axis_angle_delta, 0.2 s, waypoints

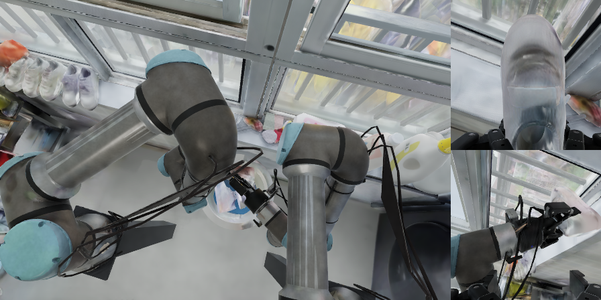R 320 37 220, 53 84 -14, 19 -27 -94, 88. L 509 137 103, 56 -5 -83, 26 -94 24, 60. Camera 155 3 1097, 26 7 -96, 27 -96 0

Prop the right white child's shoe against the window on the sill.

right position: 0.0 0.0 0.0; rotation: -0.11 -0.90 -0.42 0.6; gripper: 8.7
left position: 0.1 1.9 -1.1; rotation: 0.64 -0.31 -0.70 14.8; gripper: 2.0
